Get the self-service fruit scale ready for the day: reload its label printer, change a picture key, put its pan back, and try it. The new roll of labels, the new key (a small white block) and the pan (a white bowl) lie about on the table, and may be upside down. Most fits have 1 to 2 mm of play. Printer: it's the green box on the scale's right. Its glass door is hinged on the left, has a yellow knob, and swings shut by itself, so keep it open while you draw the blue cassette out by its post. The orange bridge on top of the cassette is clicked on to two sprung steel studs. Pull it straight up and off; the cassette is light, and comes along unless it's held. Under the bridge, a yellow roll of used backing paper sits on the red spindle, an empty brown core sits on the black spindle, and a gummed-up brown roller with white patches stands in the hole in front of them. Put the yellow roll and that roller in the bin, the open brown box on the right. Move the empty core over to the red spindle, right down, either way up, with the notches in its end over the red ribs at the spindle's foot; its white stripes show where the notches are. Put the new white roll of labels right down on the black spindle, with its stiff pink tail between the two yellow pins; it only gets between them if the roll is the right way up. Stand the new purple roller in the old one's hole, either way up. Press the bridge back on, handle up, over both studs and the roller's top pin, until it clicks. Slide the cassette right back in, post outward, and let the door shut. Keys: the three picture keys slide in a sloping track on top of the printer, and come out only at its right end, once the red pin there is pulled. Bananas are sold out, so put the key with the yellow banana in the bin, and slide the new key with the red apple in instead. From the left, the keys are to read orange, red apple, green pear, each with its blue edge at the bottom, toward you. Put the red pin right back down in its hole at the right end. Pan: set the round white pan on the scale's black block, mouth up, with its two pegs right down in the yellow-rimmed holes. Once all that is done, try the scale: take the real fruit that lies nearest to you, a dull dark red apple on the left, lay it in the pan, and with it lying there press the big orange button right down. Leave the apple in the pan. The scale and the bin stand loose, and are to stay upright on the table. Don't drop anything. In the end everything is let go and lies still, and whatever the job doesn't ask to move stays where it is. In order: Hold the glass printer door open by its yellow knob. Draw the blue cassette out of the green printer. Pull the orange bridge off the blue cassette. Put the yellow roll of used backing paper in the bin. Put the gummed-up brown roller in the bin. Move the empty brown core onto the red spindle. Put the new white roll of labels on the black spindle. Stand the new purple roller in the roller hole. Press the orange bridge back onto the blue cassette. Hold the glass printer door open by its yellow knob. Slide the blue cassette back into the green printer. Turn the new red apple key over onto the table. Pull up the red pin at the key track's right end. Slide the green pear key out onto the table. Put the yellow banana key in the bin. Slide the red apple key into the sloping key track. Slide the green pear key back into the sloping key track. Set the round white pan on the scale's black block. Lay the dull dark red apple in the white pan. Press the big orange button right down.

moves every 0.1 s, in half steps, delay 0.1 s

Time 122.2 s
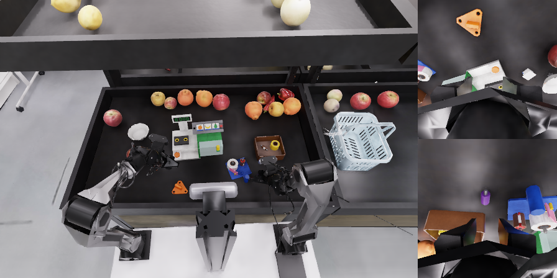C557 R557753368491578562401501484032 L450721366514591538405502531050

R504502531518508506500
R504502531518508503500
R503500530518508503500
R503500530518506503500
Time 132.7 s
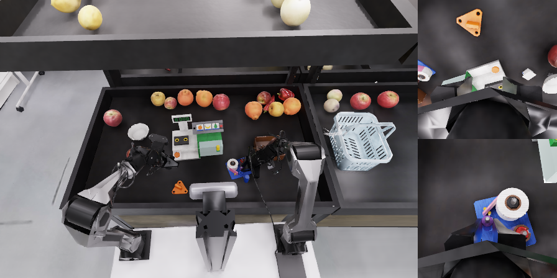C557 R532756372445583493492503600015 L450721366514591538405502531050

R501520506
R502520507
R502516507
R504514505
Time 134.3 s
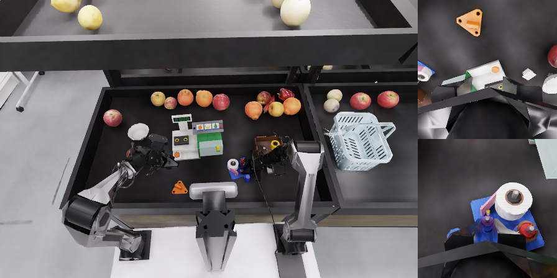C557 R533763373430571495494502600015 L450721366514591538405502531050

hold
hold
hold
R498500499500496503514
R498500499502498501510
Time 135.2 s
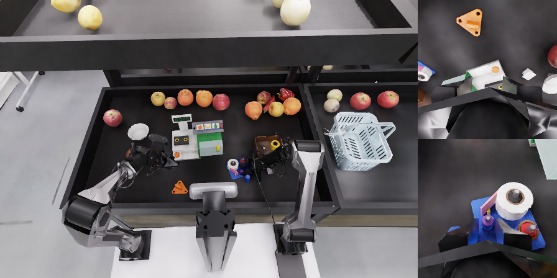C557 R533764373429571494493501600025 L450721366514591538405502531050

R498472499 L506528492504504505500
R500448500 L513556482506508509500
R498434499 L518572479509510512500
R504442498507492498500 L521580478506512509500
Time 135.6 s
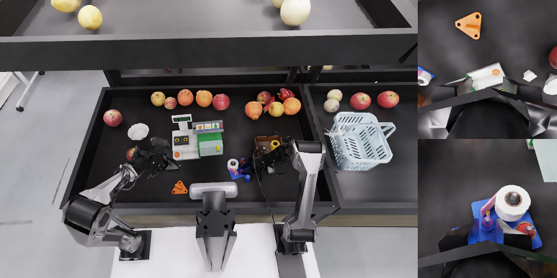C557 R533758373430571494492501600025 L451728363512591540406498533050

R510458497512484494500 L523584480504512505500
R514468498515480494500 L523580480503512502500
R516476502519478492500 L524582478500512497500
R518480506522476491500 L525582476498512493500
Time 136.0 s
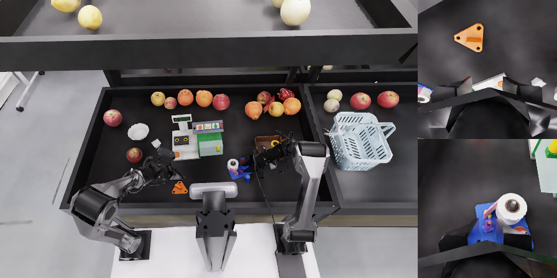C557 R535753372433573491483496598025 L454740360512591541408495538050

R518484506523476490500 L525580476493512492500
R522486507527474488500 L522582477493510492500
R526486509530470487500 L520586477493508492500
R520488510524478491500 L513562482496504495500
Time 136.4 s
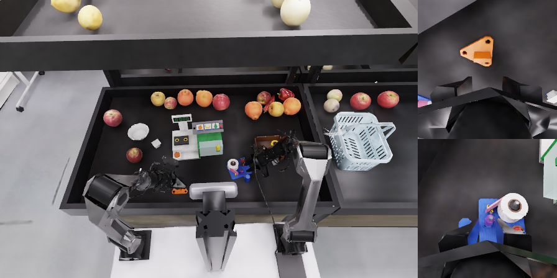C557 R538752372438578489467486593025 L457753356518591536410500543050

R522490514527476488500 L507534490
R526488515531472486500 L502512497
R531488518535468484505 L501506496
R533488520539466482505 L502506494
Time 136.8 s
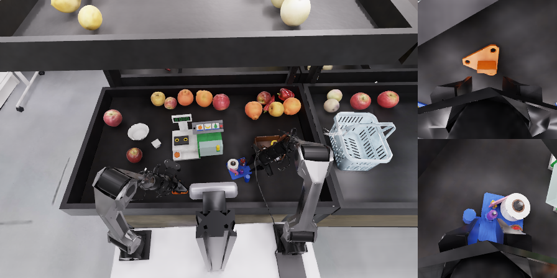C557 R541750372444582489451478584027 L458757356519591536410501544050

R534488521539466482500 L500506493
R534488521539464482500 L501506496
R534490518539464482500 L501504496
R534492518539464482500
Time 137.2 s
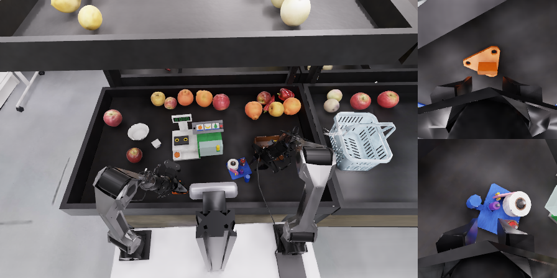C557 R546748373452587493433469567029 L458757355519591536410502543050

R536492519540466480500
R536492519540466480500
R537492520540466480500
R537492520540466480500
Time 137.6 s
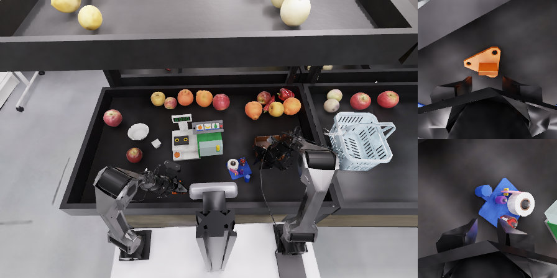C557 R550746373459591498418465545029 L458757355519591536410502544050

R539492522540466480506
R539490524542466481506
R541490526543466480500
R541490528543466480500
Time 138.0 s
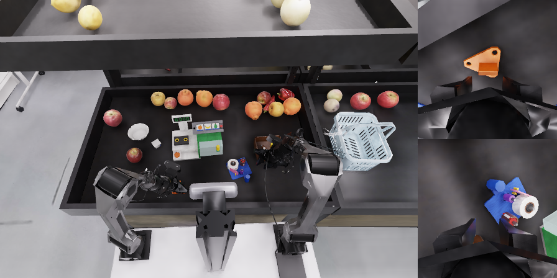C557 R554745373465594506409465521034 L458757355519591536410502544050

R541490528543466480500
R543488530543466480500
R543488530544466478500
R543486530544466478500
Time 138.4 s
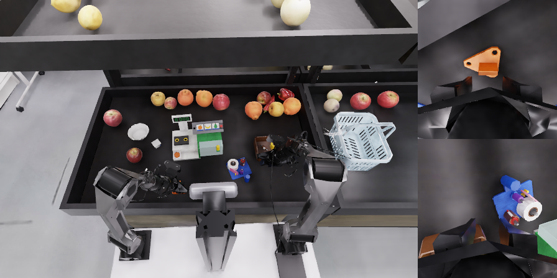C557 R558743373469594514405470493034 L458757355519591536410502544050

R542486531544468478500
R543486532543468480500
R534490531532482484500
R534490528532484484500
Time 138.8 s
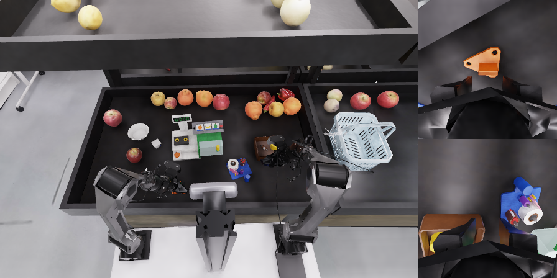C557 R562742374470593524407478469034 L458757355519591536410502544050

R534490528531486486500
R535490526530484483500
R537490528530484483500
R536490525530484483500
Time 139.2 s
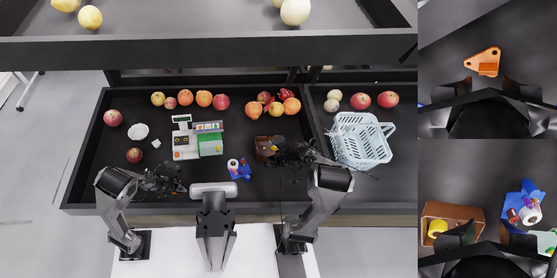C557 R564741375470590531412486456034 L458757355519591536410502544050

R539490524530484483500
R533492522524492485500
R529494522517500488500
R524498518510506490500
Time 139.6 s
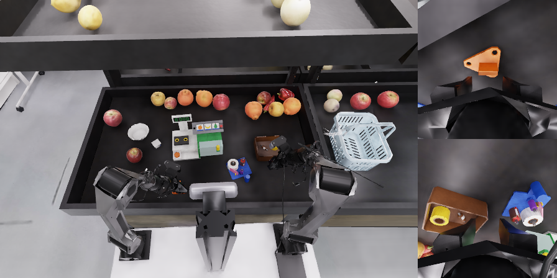C557 R566740376470588537416494446034 L458757355519591536410502544050

R524498518509508492500
R524500518508508493500
R522500517508508493500
R519500514506508492500
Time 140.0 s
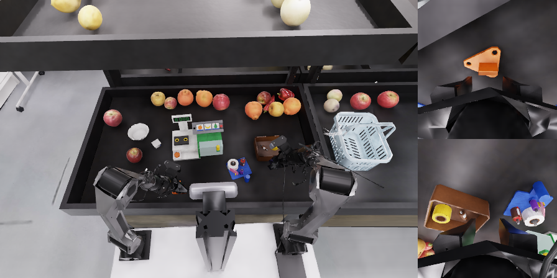C557 R567739377472588539416497446034 L458757355519591536410502544050

R513500510504506495500
R506500505
hold
hold
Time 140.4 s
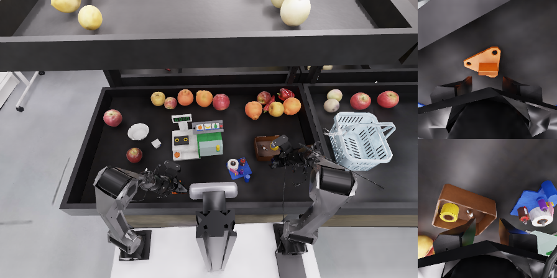C557 R569739378474588541415499448034 L458757355519591536410502544050

hold
L500514500
L500524500
L500528500
L499518502
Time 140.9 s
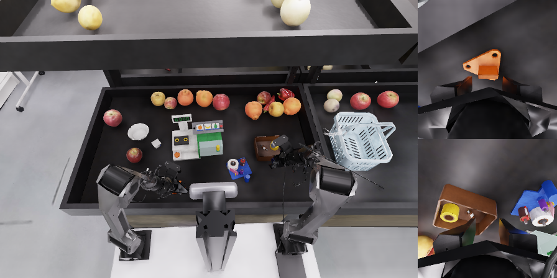C557 R569739378474588541414499449034 L458761355519592535410502544050

L499514502
L500512503
L499516502
L499516502
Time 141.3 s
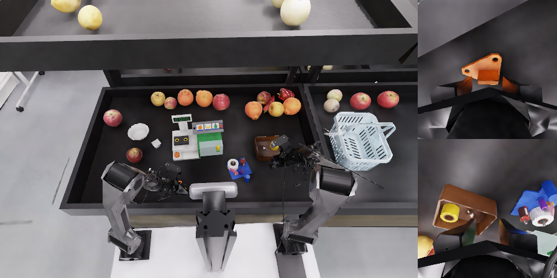C557 R569739378474588541414499449034 L458763355519592535410502544050

L499516502
L499512502
L499506502
hold
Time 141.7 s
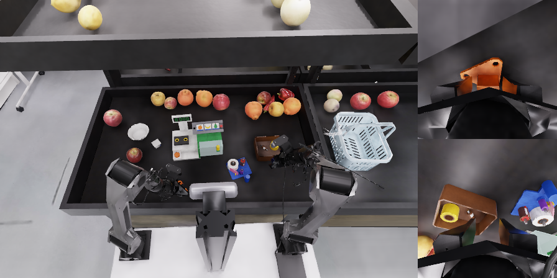C557 R569739378474588541414499449034 L458766355519592536410502544050

hold
hold
L500500500500500500460
L500500500500500500460
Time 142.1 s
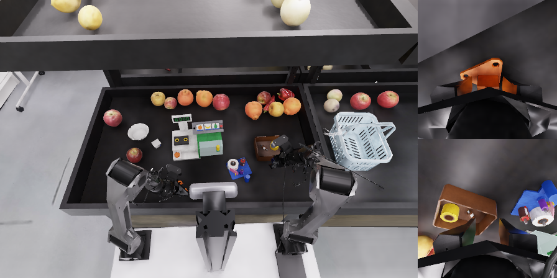C557 R569739378474588541414499449034 L458766355519591536410502544035

L500500500500500500465
L500500500500500500467
L500500500500500500468
L500500500500500500467
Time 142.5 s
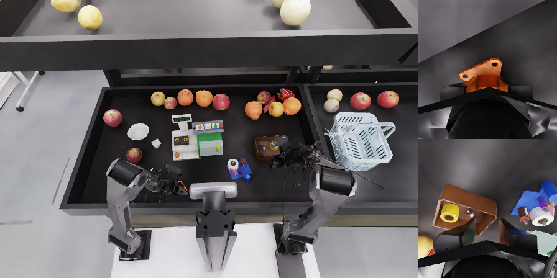C557 R569739378474588541414499449034 L458766355519591536410502544034

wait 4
L505472504500502500490
L512444507500504500490
L538442516502514504490
L564452525502524507490
L578464529503530510490
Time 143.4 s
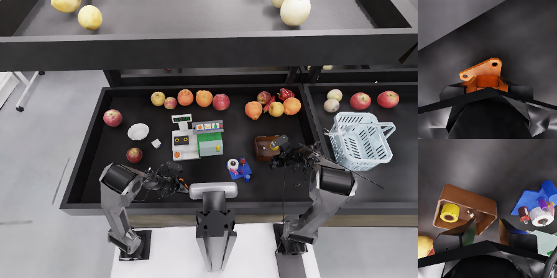C557 R569739378474588541414499449034 L463759357520592535413500549034

L582464531501530508490
L581468528501528508490
L578472526502528511490
L578472526501526508490
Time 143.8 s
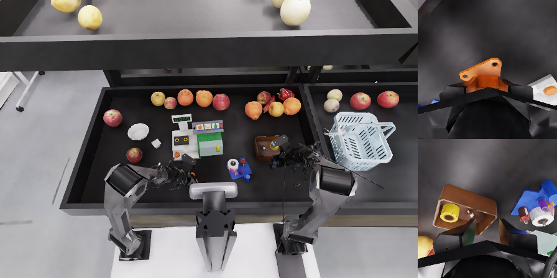C557 R569739378474588541414499449034 L476755362522592532422497562034

L578470529501526508490
L578468529501526508490
L581464528498524506490
L582462527498522503490
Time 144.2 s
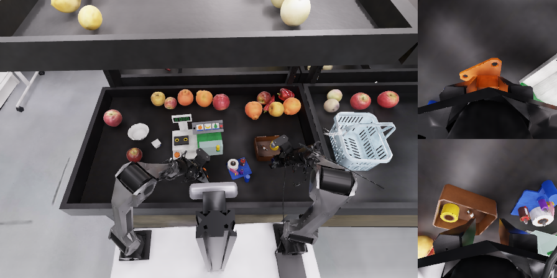C557 R569739378474588541414499449034 L489752367522593529431493572034

L582460527497522500490
L581460526497522500490
L582458527497524498490
L584454525497524498490
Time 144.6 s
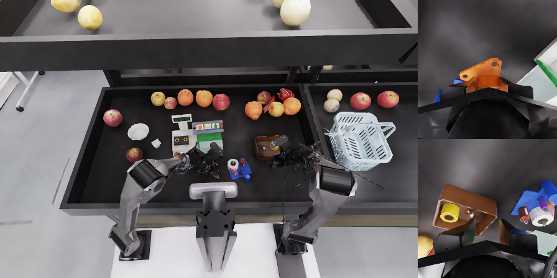C557 R569739378474588541414499449034 L502749372524594524440495580034

L584450525498524493490
L585448524499524492490
L585444524499524492490
L586442522498526489490
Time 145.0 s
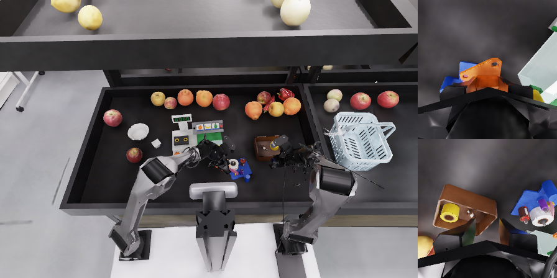C557 R569739378474588541414499449034 L515747377529594518451498587034

L586438522500528487490
L580436520501526486490
L559440512502518487490
L542460501501512488490
